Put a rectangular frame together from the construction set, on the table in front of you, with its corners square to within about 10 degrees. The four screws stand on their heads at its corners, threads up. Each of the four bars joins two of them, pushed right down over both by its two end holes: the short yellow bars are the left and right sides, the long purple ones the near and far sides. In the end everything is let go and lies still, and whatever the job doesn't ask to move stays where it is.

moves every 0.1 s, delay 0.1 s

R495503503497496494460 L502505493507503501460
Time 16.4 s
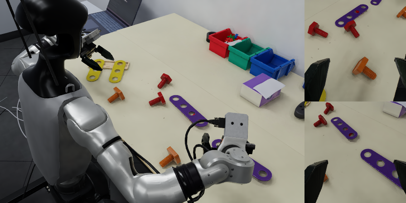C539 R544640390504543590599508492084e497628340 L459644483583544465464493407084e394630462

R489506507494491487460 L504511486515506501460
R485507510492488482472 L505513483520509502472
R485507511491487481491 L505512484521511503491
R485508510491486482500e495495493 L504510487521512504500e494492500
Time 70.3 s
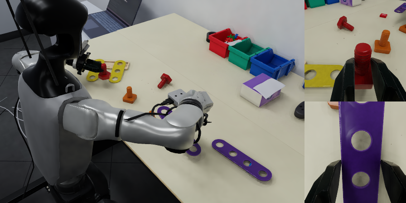C539 R518664423474589538585503552049e512610366 L452657497596524484484499401020e396628464

R474486538505503504490
R474486536503503502490e500506526
R474486535501502499490e499505530
R475485535500501498490
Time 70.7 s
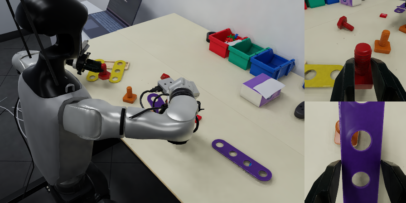C539 R508662435471586541587505550049e513611374 L452657497596524484484499401020e396628464

R476486532496501495490
R475486532494500492490
R478488529492500491490
R482492524492500491490
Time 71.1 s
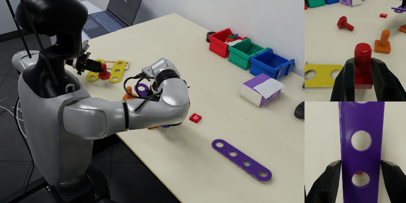C539 R498658446476590536586503551049e510610388 L452657497596524484484499401020e396628464

R487495519492501491490
R490496516493501491490
R492496514495500493490
R496496511497500494490
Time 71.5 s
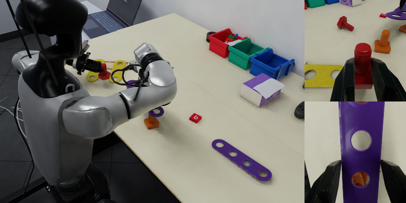C539 R491657453485596525585500552049e503607401 L452657497596524484484499401020e396628464

R498498509499500496490
R498499509500501497490
R497499510
R498498510
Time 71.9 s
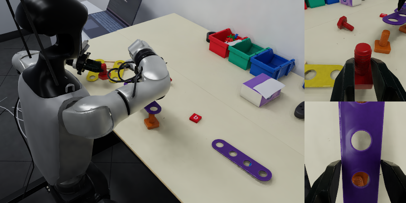C539 R489657455487596523585499552049e500606405 L452657497596524484484499401020e396628464

R499497509501499497490
R499497509502499497490
R498498508
R499497507
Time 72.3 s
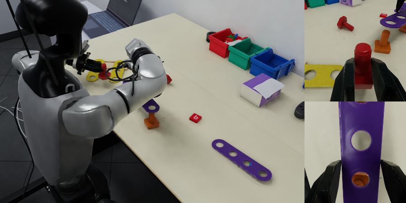C539 R488658457488597522585499552049e498606407 L452657497596524484484499401020e396628464

R500497505
R501496505
R501496504
R501496504
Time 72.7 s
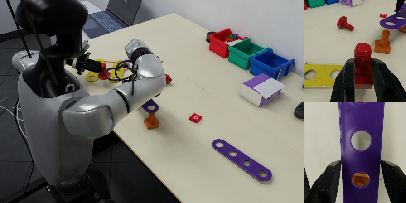C539 R488658457488597522585499552049e497606407 L452657497596524484484499401020e396628464

R501496504
R501496504
R501496504
R501496504
R501496504
R501496504
R500497503
R500498502
hold
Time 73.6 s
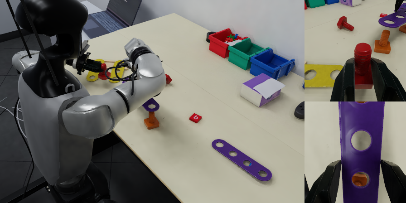C539 R488657458489596524585497552049e497606407 L452657497596524484484499401020e396628464

hold
R499502499499500500490
R499505498
R499506497499501499490
R500508497
R499509498
R497508499
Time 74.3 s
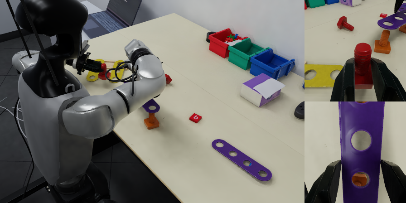C539 R489659457490597523586496551049e497607407 L452657497596524484484499401020e396628464

R498508499
R499508499
R499507499
R499508500
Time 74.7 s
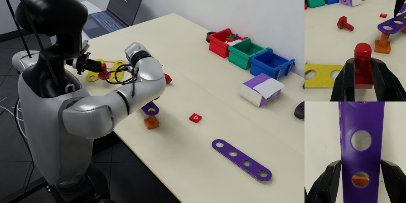C539 R488661457490597523586497551049e497609407 L452657497596524484484499401020e396628464

R499509500
R499508499
R502507499
R502506499
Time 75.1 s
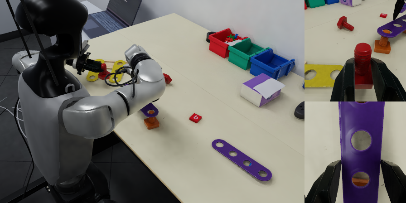C539 R487663457490597523586497551049e497610408 L452657497596524484484499401020e396628464

R501505497
R499504495
R497503497
R495503500
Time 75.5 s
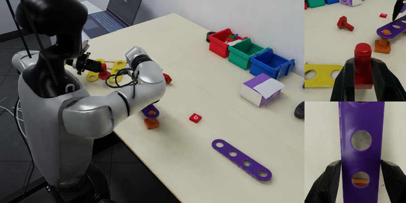C539 R488664457490597524586496551049e497611407 L452657497596524484484499401020e396628464

R498503502
R500503503e497495503
R503502500
R502502496
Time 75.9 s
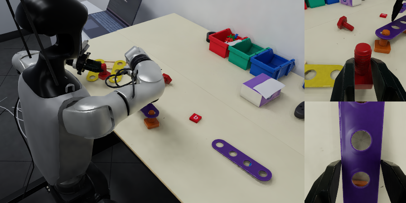C539 R488665458491597524586496551049e497611408 L452657497596524484484499401020e396628464

R500503494
R497503494
R494503496
R494502499
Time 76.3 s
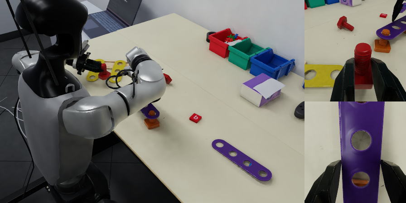C539 R488665457491597524586496551049e497610407 L452657497596524484484499401020e396628464

R497502502
R499502503
R503502500
R505502497
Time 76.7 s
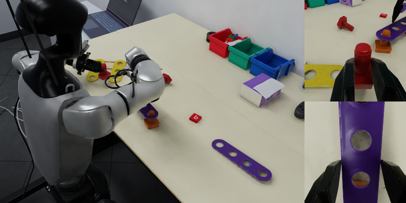C539 R488666458490597524586496551049e497610408 L452657497596524484484499401020e396628464

R502501495
R499502494
R495503497
R494502500
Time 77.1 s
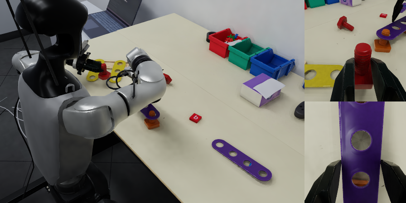C539 R489666457491597524586496551049e497610407 L452657497596524484484499401020e396628464

R496502502
R499502503
R501504500
R501506498
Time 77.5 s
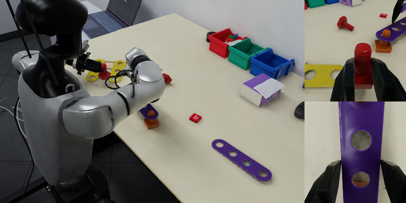C539 R488666458490597524586496551049e497611408 L452657497596524484484499401020e396628464

R500506497
R501508497
R501509498
R501509499
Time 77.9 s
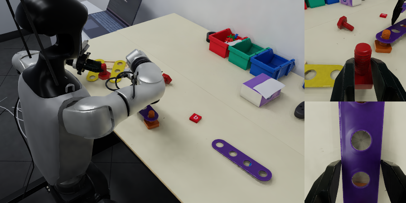C539 R488668457490597523586497551049e497612408 L452657497596524484484499401020e396628464

R500509499
R499510499
R500510498
R500509498
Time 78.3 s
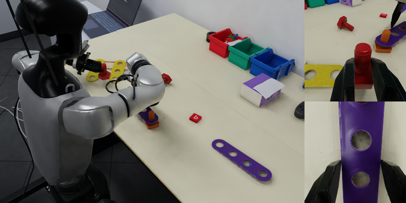C539 R487671457490597523586497551049e497614407 L452657497596524484484499401020e396628464

R500508498
R500509499
R500509499
R499509499
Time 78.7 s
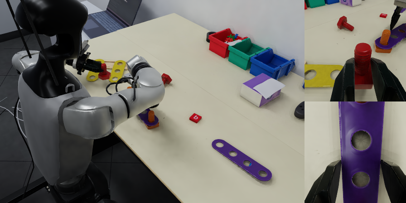C539 R488673457490597524586497551049e497615407 L452657497596524484484499401020e396628464

R500508499
R500509499
R500500500
R500500500500500500490
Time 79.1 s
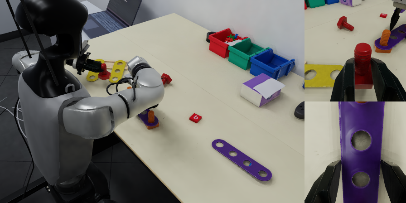C539 R488673457489597523586498551049e496615407 L452657497596524484484499401020e396628464

hold
R499501499
R499501499
R499500499
R499498499
R500499496
R501499494
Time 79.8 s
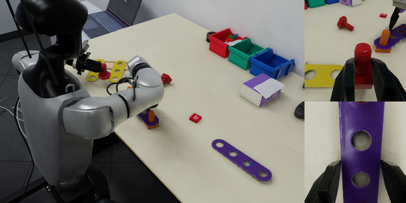C539 R488673457490597524586497551049e497615407 L452657497596524484484499401020e396628464

R501500492500499501490
R499501491499498501490
R499501491
R499502491499498501490
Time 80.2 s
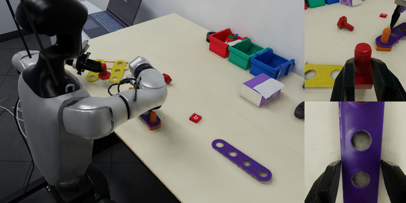C539 R490672455490597524586496552049e499615405 L452657497596524484484499401020e396628464

R499503493
R498503495
R496503498499499501524
R497502498499499501524
